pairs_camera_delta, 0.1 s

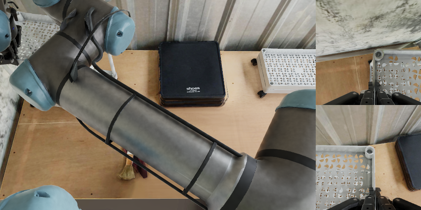R -175 -164 728, 4 14 99, 99 16 -6, 4. L -402 -126 706, -22 42 88, 17 -87 46, 4. Camera 878, 2 -46 -89

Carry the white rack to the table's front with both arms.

R: position x=+0 y=-12 z=-22 rotation rx=+0.2 ry=-0.2 rz=+0.1 grip=-4 | L: position x=+0 y=-12 z=-22 rotation rx=+0.1 ry=-0.1 rz=+0.0 grip=-4
